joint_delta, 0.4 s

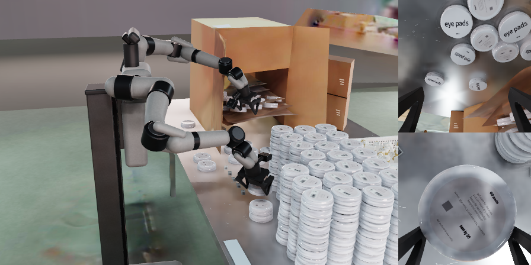R joints 2 71 0 -123 22 54 -45, 428 -333 115, 28 25 -93, 69 -73 1, 85. L joints -70 47 -66 -100 -33 -7 -76, 513 149 275, 29 18 -94, -57 82 -1, 89. Camera -7 -1744 876, 14 93 -34, 99 -15 0

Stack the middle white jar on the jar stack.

R500470475576462447487459 L500500500500500500500501
